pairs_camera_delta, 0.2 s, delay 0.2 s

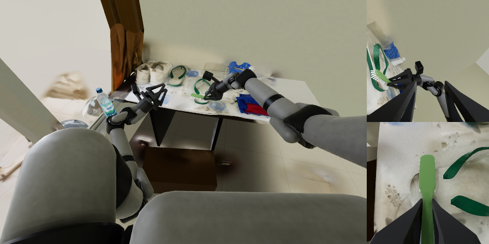R 121 -132 753, -62 34 70, 35 -68 64, 14. L -86 -147 615, 70 -70 14, -8 -27 -96, 42. Base. Camera 482, 0 -69 -72

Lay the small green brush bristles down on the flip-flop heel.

R: position x=+0 y=+0 z=+1 rotation rx=+0.0 ry=+0.0 rz=+0.1 grip=+29 | L: rotation rx=+0.0 ry=-0.1 rz=+0.0 grip=+1 | base forward=+0 left=+0 turn_left=+0.0
